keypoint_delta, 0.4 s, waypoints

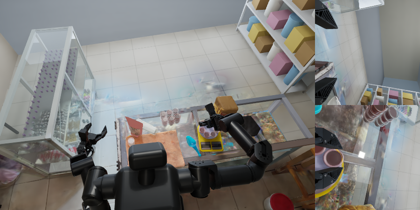R 318 1253 669, -19 86 46, 92 0 39, 43. L -423 1190 631, 20 27 94, 98 0 -21, 103. Camera 1328, -1 84 55, 100 1 0

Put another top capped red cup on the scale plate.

R498510496504500502496500498
